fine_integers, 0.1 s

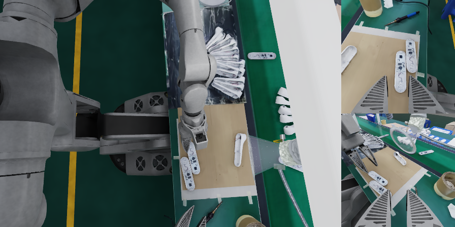R 204 -354 149, 50 50 -71, 71 -71 0, 42. L 227 -124 59, 8 -46 -88, -98 -18 1, 55. Base. Camera 130 -138 845, 1 20 -98, 100 -7 0
20381,-35360,14928,-24567,-10174,-10134,4197,22747,-12395,5864,21326,-17789,5264,5474,0,0,0

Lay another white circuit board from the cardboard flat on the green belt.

20378,-35373,14928,-24568,-10180,-10125,4241,22262,-12651,5483,21198,-17948,5151,5590,-11,8,0
